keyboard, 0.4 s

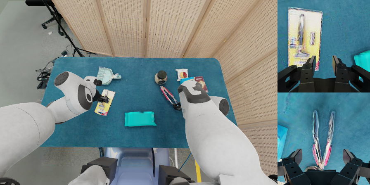R 265 766 240, -24 90 36, -83 0 -56, 76. L -227 735 235, 24 97 3, 95 -23 -20, 32. Camera 860, 0 93 37, 100 0 0

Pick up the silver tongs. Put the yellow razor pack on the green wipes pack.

L> a24 f21 w25 k1 e4 j11
